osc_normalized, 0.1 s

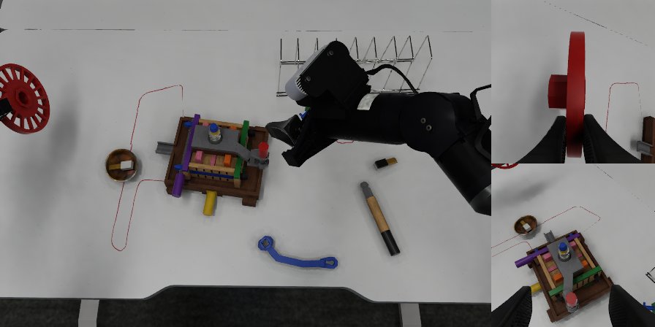R 327 -60 292, 42 63 -66, 80 -59 -5, 57. L 368 397 216, 70 -18 -69, 13 -92 36, 12. Camera -7 -10 853, 42 1 -91, 2 -100 -1

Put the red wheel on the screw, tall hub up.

[0.000, 0.000, 0.000, 0.000, 0.000, 0.000, -0.14, 0.038, 0.001, 0.078, 0.091, -0.054, -0.031, 1.00]
